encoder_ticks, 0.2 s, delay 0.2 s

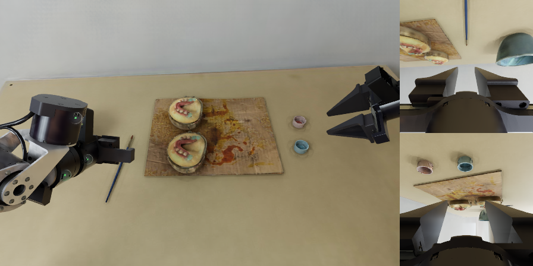R joints -5 92 57 -39 -46 -68, 328 -254 106, 27 70 -67, -93 36 0, 55. L joints -32 69 29 0 -17 -13, 307 210 105, 78 -16 -60, 20 98 0, 31. Camera -66 46 515, 68 -4 -73, -6 -100 -1
1990,3099,2700,1606,1523,1271,55,1682,2829,2383,2052,1855,1898,31

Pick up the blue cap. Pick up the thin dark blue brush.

done
